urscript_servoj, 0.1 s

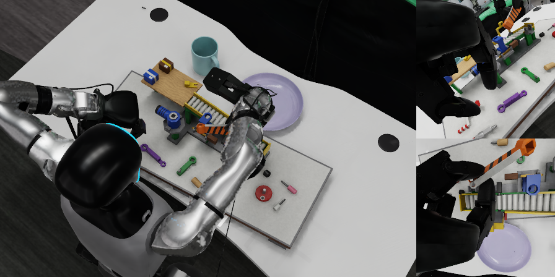R joints -105 -25 128 42 73 21 30, 343 -34 203, -61 30 -73, 79 31 -53, 7, tips -8 78 128, -6 95 127, -48 45 62. L joints -74 102 -105 -34 19 -6 13, 206 177 175, 9 14 -99, -45 89 9, 28, tips 5 -70 131, 6 -103 130, -40 -46 63. Camera -286 -384 1383, 42 27 -86, 55 -84 0
servoj([-1.8336, -0.4282, 2.2255, 0.7403, 1.2743, 0.3712, 0.5218]) # right
rq_move(237) # right
set_thumb([-0.008, 0.078, 0.128]) # right
set_index([-0.006, 0.095, 0.127]) # right
set_middle([-0.048, 0.045, 0.062]) # right
servoj([-1.2859, 1.7733, -1.8240, -0.5972, 0.3358, -0.1039, 0.2252]) # left
rq_move(182) # left
set_thumb([0.005, -0.070, 0.131]) # left
set_index([0.006, -0.103, 0.130]) # left
set_middle([-0.040, -0.046, 0.063]) # left

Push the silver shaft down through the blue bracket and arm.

rq_move(255) # right
servoj([-1.1801, 1.7449, -1.8840, -0.4827, 0.2409, -0.0912, 0.3777]) # left
rq_move(188) # left
set_index([0.006, -0.102, 0.130]) # left
